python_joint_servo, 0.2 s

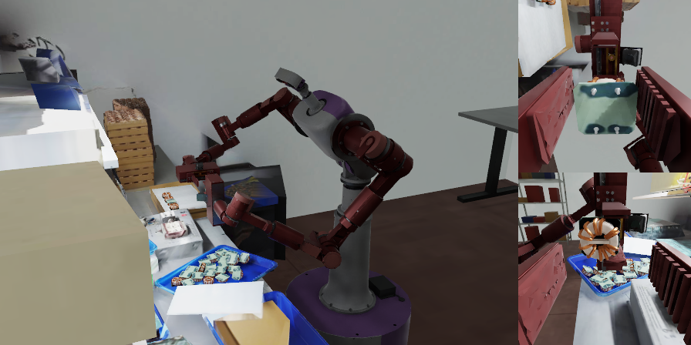R joints -6 50 31 -91 148 48 -92, 622 -58 195, 1 100 0, 100 -1 0, 48. L joints 13 98 -77 -82 -84 76 -31, 630 6 195, 1 -100 0, 0 0 100, 36. Base. Head 0 55. Camera 1022 1661 873, -32 -88 -34, -94 34 0
right.servo_j([-0.097, 0.866, 0.540, -1.582, 2.590, 0.839, -1.611])
right.gripper.move(0.048)
left.servo_j([0.229, 1.704, -1.343, -1.435, -1.460, 1.325, -0.537])
left.gripper.move(0.036)
base.move(0.000, 0.000, 0.000)
head.move(0.000, 0.956)

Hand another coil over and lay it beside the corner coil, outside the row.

right.servo_j([-0.102, 0.867, 0.546, -1.582, 2.585, 0.841, -1.607])
left.gripper.move(0.025)
